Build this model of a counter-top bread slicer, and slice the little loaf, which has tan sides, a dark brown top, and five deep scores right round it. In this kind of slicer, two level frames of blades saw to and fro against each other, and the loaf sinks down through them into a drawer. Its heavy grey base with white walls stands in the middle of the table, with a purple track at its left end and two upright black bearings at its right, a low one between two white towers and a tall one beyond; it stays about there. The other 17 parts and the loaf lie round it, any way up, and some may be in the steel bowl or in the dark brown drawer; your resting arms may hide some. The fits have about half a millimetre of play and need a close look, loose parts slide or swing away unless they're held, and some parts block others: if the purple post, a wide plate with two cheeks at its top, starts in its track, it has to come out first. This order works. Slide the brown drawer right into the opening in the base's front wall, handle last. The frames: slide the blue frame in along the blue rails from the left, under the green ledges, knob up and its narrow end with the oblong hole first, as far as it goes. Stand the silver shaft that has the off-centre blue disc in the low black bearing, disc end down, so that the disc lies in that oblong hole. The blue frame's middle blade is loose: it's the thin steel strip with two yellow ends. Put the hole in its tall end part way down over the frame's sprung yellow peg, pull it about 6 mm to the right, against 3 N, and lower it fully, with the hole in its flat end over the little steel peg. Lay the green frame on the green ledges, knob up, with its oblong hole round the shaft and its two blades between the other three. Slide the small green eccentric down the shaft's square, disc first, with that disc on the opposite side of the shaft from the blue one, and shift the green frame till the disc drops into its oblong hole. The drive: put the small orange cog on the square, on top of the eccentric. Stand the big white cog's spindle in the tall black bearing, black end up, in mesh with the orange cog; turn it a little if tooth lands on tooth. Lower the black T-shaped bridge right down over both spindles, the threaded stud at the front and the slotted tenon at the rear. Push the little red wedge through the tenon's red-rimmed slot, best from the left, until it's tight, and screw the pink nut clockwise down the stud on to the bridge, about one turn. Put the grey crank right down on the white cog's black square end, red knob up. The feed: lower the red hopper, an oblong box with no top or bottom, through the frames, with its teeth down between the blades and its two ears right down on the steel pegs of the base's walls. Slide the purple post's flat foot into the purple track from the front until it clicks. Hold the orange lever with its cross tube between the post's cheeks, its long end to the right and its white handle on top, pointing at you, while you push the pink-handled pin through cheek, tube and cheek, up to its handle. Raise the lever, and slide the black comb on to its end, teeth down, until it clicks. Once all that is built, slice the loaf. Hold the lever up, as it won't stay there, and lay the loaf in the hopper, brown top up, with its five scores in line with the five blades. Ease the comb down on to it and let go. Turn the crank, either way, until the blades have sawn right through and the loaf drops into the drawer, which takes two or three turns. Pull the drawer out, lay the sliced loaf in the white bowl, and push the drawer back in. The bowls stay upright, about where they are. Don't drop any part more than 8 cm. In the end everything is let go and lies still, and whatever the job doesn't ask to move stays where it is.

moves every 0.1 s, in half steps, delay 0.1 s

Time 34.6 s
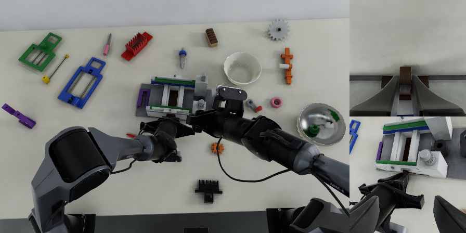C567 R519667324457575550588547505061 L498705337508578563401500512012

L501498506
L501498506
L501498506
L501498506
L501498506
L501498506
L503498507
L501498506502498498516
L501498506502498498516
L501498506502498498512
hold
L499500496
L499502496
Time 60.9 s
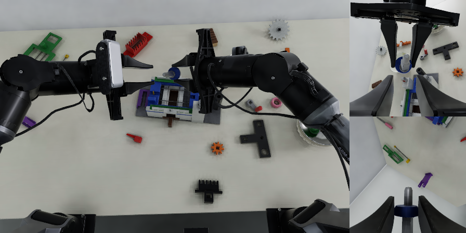C567 R504628333430561537503555416026 L491617327582547531506548413025

R500504502
hold
hold
hold
hold
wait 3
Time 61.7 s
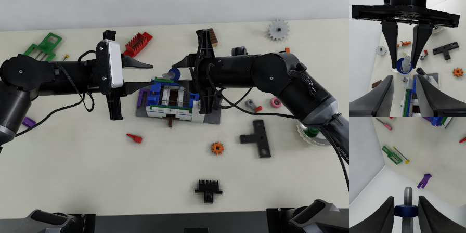C567 R504629333431562537504554416026 L491617327582547531506548413025

L518506504501498496500
L531512507502498492500
L533514507500496490500
L533516509499498494500
L530518511
L526520510
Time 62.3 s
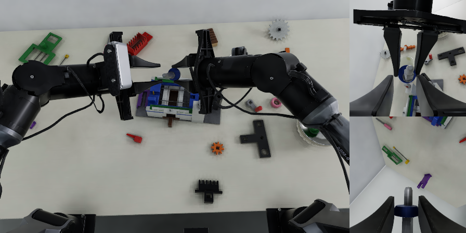C567 R504629333431562537504554416026 L495618329584542535510550414025

L525522509
L521522509
L517518508
L515518507
L517518506
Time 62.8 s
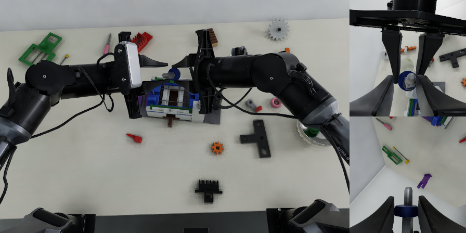C567 R504629333431562537504554416026 L498619330584542535511550414025

L519518506
L515514505
L509512504
L507510504
L508510502
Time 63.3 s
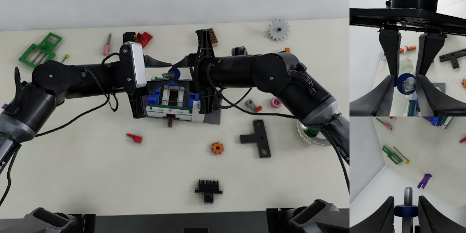C567 R504629333431562537504554416026 L500620331584542535511550414025

L508510502498502502475
L506510501498502502475
L503506505498500500489
R499500496 L503506503498500500490
R499500496 L503504503498500500490
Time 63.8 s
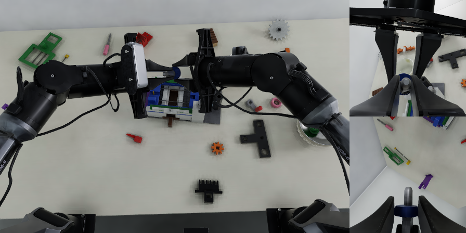C567 R504629334431562538503555416026 L501621331584543534510549414012

R497500495 L502504502
R497498495
R497498493
R497498493
R497498495
R497498495
R497498495
R497498495
R497498495
R497498495
R497500495
R499498496
R499500496
R499498496500498500514
R499498496500498500510
R498500498500498502508
R508500510 L498492498
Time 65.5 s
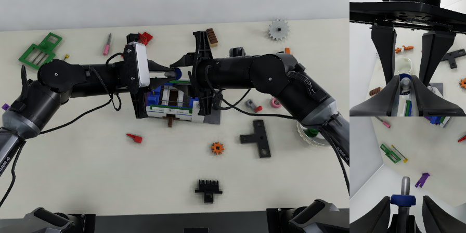C567 R502629332430562536506555417036 L501623331584544533510547412011

R511502515498508502500 L497488497
R511504515498508500500 L497490497
R510504512498506500500 L497490497
R508504512 L497490497
R518492502 L497492497
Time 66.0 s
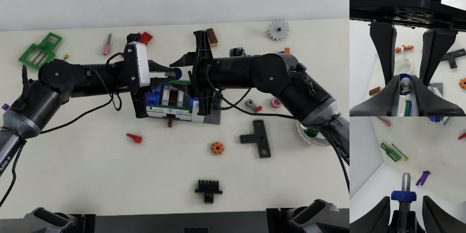C567 R503628332430562536505554416036 L501623331584544533510547412011

R528482492 L498494498
R546472479503498497500
R556466469505496497500
R553502481515482489500
R546540494522470484500
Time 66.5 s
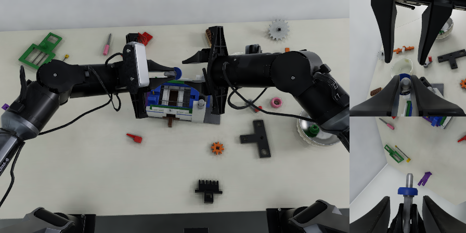C567 R511623331430561538505556418036 L501622331584543533510548413011

R538568502527462481507
R536574504531460482507
R534572505532460485500 L520548521487506512490
R533572507534460485500 L540594544472510523490
R533572507534460487508 L557636558459514530490
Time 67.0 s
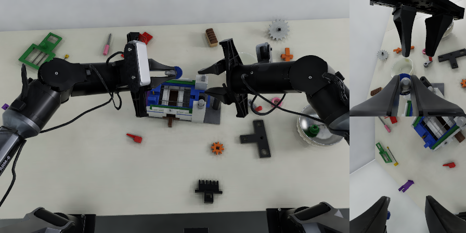C567 R520635332429562534530569434042 L502624333583545532509547412011

R533574507534460487508 L561658558454514533490
R533574507533460489500 L562658555454514531490
R532574505533460489500 L560656552457512529490
R532574505535460491511 L561654550459510528490
R532574505537460492511 L559654548459510526490
